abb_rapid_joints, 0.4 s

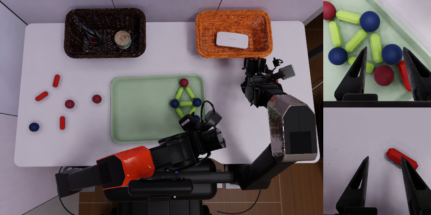R joints 3 114 -57 2 -47 60, 382 -449 49, 32 -77 -56, -94 -32 -9, 41. L joints -73 136 -116 39 32 -19, 225 -139 73, 61 -26 -75, -64 -72 -27, 46. Camera 145 -2 874, 15 -1 -99, -2 -100 0
T_ROB_R: MoveAbsJ [2.7,114.1,-56.9,2.2,-47.2,60.1], vmax, fine, tool0;
T_ROB_R: g_MoveTo 41.2;
T_ROB_L: MoveAbsJ [-73.3,135.6,-115.5,39.4,32.1,-19.3], vmax, fine, tool0;
T_ROB_L: g_MoveTo 45.9;

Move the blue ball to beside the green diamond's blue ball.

T_ROB_R: g_MoveTo 40.9;
T_ROB_L: MoveAbsJ [-76.3,141.7,-122.1,45.4,39.2,-27.1], vmax, fine, tool0;
T_ROB_L: g_MoveTo 45.7;
